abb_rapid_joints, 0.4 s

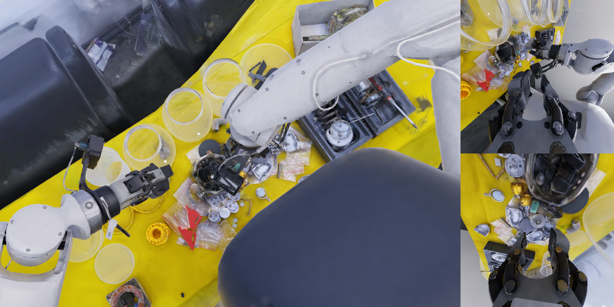R joints -155 69 136 -107 -16 -25 44, 323 -90 72, -4 5 -100, 93 37 -2, 43. L joints 44 -28 -42 -112 -42 20 -54, 345 91 232, 1 -84 -54, 0 -54 84, 17. Camera 198 37 979, 15 -10 -98, -55 -84 0
T_ROB_R: MoveAbsJ [-155.4,68.6,135.7,-106.7,-16.4,-25.4,43.9], vmax, fine, tool0;
T_ROB_R: g_MoveTo 43.5;
T_ROB_L: MoveAbsJ [43.8,-28.3,-41.5,-112.1,-41.6,19.9,-53.7], vmax, fine, tool0;
T_ROB_L: g_MoveTo 17.0;

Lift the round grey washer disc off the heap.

T_ROB_R: MoveAbsJ [-158.7,71.0,133.2,-104.2,-19.7,-23.1,40.6], vmax, fine, tool0;
T_ROB_R: g_MoveTo 43.8;
T_ROB_L: g_MoveTo 16.2;
